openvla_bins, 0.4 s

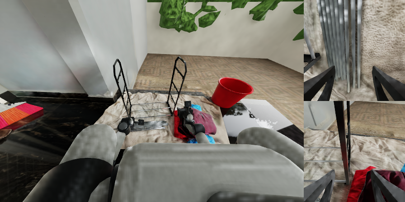R 246 60 716, -12 -43 89, 99 -9 8, 56. L -171 218 713, -3 56 83, 8 83 -56, 58. Base. Camera 759, 1 -70 -71

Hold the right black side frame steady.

122 126 138 126 125 129 131 123 143 136 116 128 127 84 128 128 128
